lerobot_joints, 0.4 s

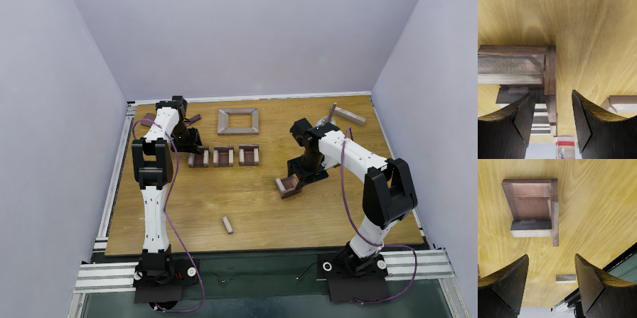R joints 24 98 76 -66 -1 95, 274 -145 103, 0 1 -100, -95 -32 0, 52. L joints -6 140 123 -72 6 -93, 473 216 37, -1 -11 -99, 100 -2 0, 40. Camera -171 49 970, 53 0 -85, -4 -100 -2
{"right_j1.pos": 24.0, "right_j2.pos": 98.2, "right_j3.pos": 75.8, "right_j4.pos": -66.4, "right_j5.pos": -0.5, "right_j6.pos": 94.6, "right_grip.pos": 63, "left_j1.pos": -5.6, "left_j2.pos": 140.2, "left_j3.pos": 123.0, "left_j4.pos": -72.1, "left_j5.pos": 5.7, "left_j6.pos": -93.1, "left_grip.pos": 49}

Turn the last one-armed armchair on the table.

{"right_j1.pos": 23.9, "right_j2.pos": 98.3, "right_j3.pos": 75.8, "right_j4.pos": -66.4, "right_j5.pos": -0.6, "right_j6.pos": 94.5, "right_grip.pos": 63, "left_j1.pos": -6.8, "left_j2.pos": 128.8, "left_j3.pos": 112.8, "left_j4.pos": -67.6, "left_j5.pos": 4.0, "left_j6.pos": -92.6, "left_grip.pos": 49}
